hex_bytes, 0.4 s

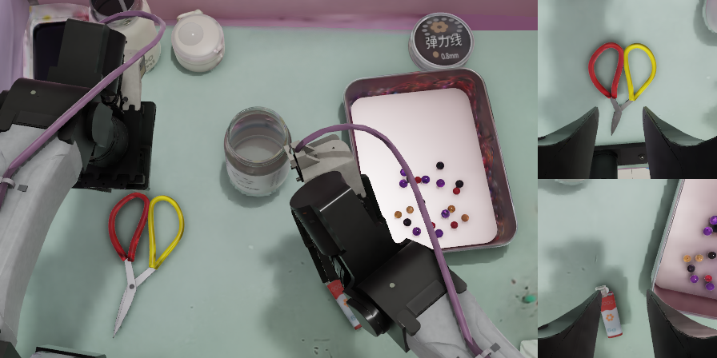R 89 858 195, -12 82 56, 92 -12 37, 41. L -173 832 257, 8 98 20, 100 -7 -6, 41. Camera 954, 0 95 30, 100 0 0

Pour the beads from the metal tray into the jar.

9CF8E59816AA9E78B185A94F80862777CA387DD873
